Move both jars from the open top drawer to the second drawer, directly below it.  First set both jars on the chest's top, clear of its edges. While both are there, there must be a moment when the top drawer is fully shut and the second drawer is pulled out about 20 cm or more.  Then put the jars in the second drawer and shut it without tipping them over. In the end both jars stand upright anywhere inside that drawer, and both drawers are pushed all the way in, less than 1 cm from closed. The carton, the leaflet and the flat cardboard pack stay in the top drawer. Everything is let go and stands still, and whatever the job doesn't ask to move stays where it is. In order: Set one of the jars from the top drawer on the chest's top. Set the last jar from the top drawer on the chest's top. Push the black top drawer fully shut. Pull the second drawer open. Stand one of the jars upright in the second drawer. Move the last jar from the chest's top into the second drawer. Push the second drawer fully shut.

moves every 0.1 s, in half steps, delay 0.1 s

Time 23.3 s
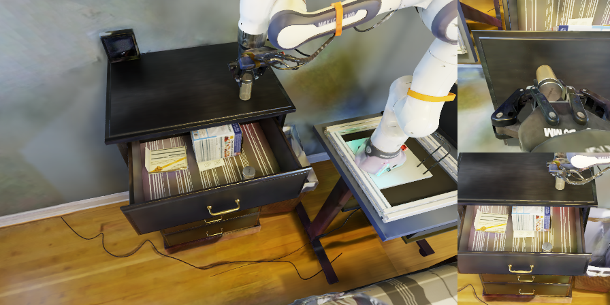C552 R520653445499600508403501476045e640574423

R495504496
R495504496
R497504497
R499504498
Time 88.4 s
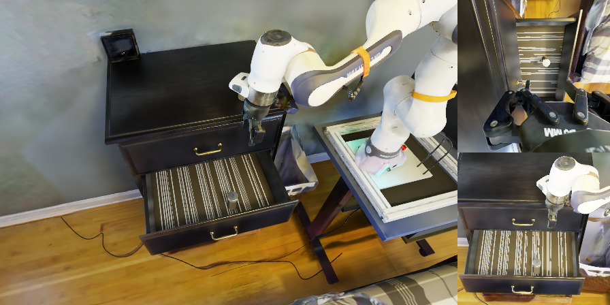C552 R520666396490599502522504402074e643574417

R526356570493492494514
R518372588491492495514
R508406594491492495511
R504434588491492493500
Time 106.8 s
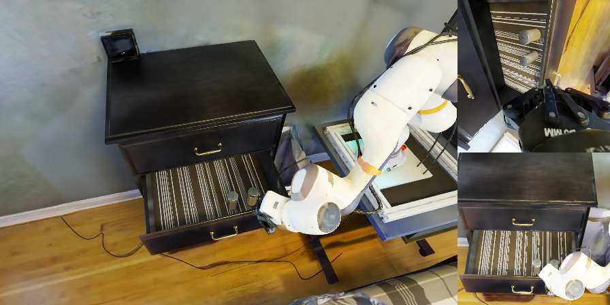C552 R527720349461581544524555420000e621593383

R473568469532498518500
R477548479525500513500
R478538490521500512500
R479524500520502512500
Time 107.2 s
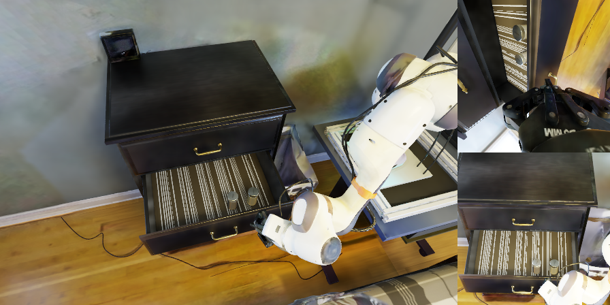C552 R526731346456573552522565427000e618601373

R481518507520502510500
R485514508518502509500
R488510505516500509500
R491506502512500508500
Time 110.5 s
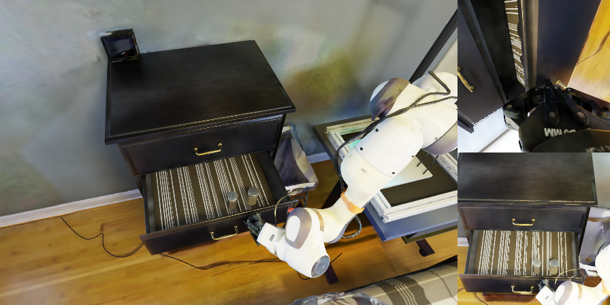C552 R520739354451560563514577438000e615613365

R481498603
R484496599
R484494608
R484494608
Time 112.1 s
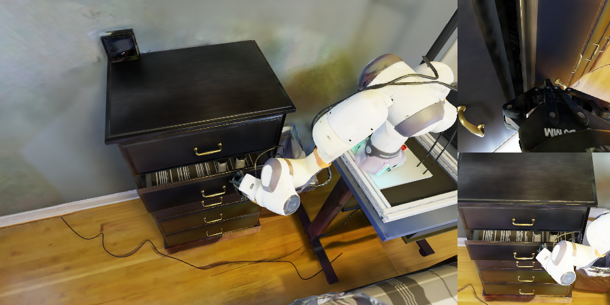C552 R507740400450559563516578440000e607607378

R499494570
R504496553
R505496547
R507496541
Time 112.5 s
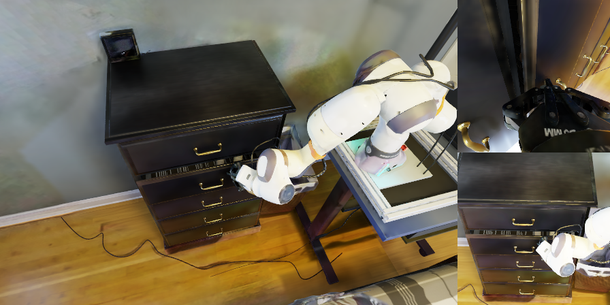C552 R505739408450559563516578439000e606607381

R508498538
R509498536
R509498536
R509498536
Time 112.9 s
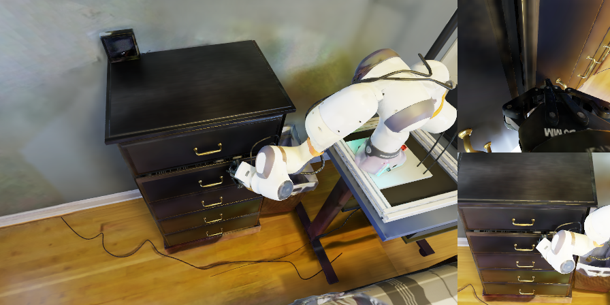C552 R504739411450559563516578439000e605607382

R508498538
R508500538
R509500534
R511500528
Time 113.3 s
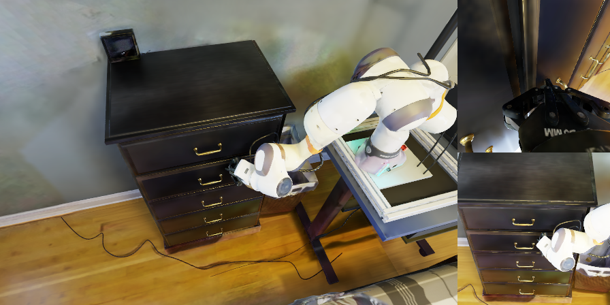C552 R503739414450559563516578439000e604607383

R512500522
R513500520
R513500520
R513500520
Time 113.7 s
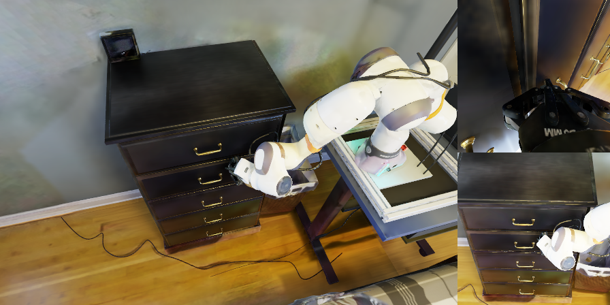C552 R503739414449559562516578439000e604607383

R513500520
R513500520
R511500520
R511500520
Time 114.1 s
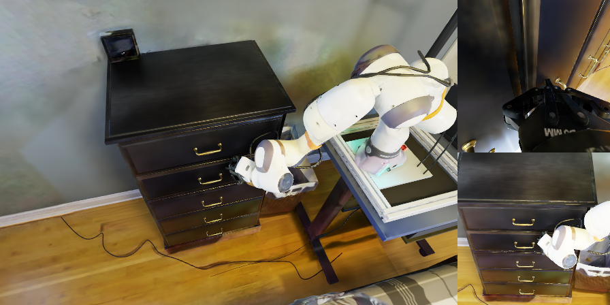C552 R504739415448561560516576437000e604606384

R509500519
R509500519
R507498519
R507498519
R507498519
R507498519
R507498519
R507498519
R507498519
R507498519
R516484494
R525468470
R533456449
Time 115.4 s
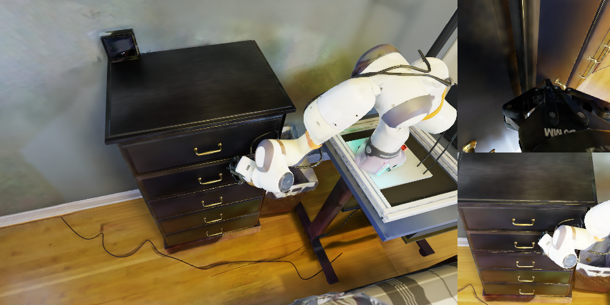C552 R504739415448561560516576437000e605605384

R543428421504502499540
R553406396503500497540
R560386386503500497540
R567372390501500496540
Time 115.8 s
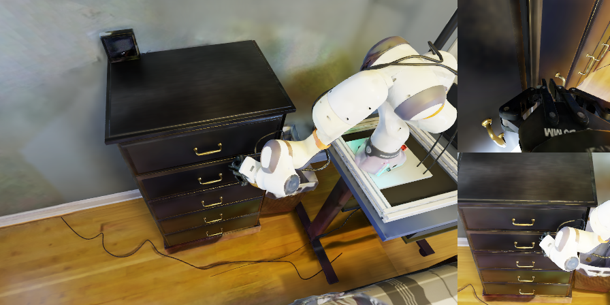C552 R508728406448559562514577438022e611598386

R556404420502500494540
R544442448500498494540
R534476470500500494540
R524496480502500494539
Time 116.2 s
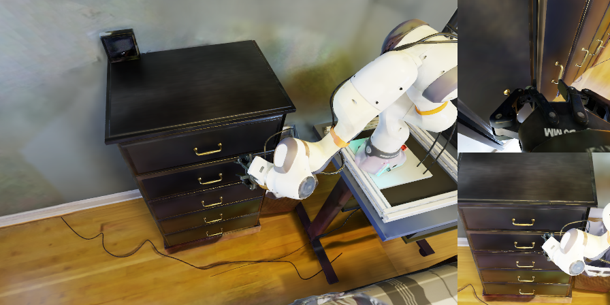C552 R513716399448559561514577437054e619590389

R517500478502500494530
R512500474502500494521
R509496476501500496512
R504494478
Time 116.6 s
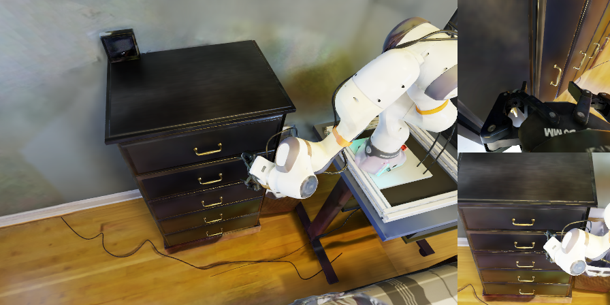C552 R515717399450561562515576437087e620589389

R498494485
R496494493
R494496498
R495498503
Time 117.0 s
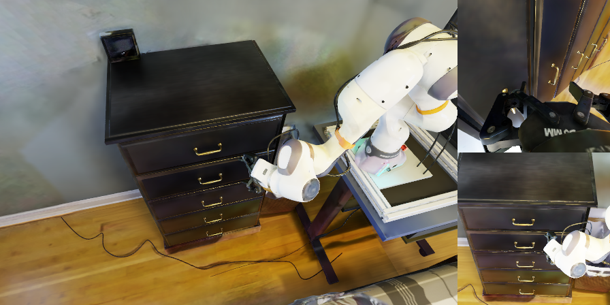C552 R516716396450561562516577438088e621589389

R497500503
R497502503
R497502503
hold
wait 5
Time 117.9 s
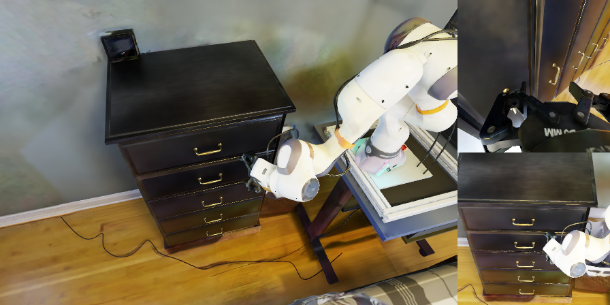C552 R515716397450560562516577438088e621589389

hold
hold
hold
hold
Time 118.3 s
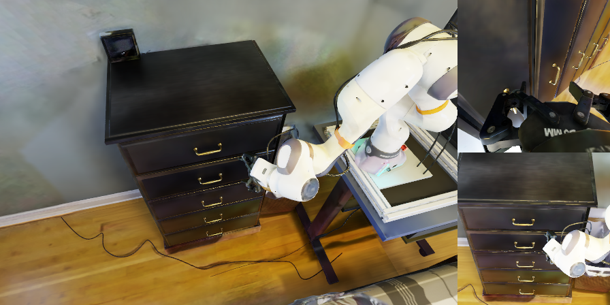C552 R515716397450560562515577438088e621589389

hold
hold
hold
hold
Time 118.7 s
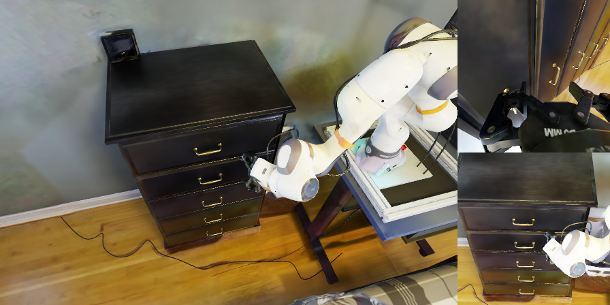C552 R515716397450560562515577438088e621589389

hold
hold
hold
hold
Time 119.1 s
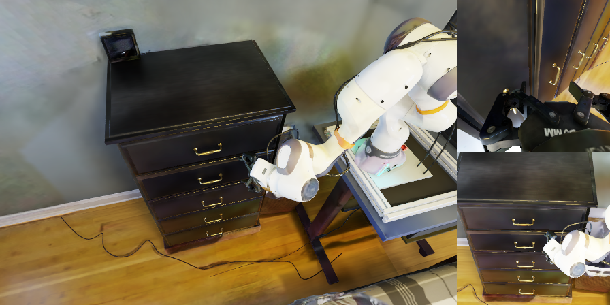C552 R515716397450560562515577438088e621589389

done
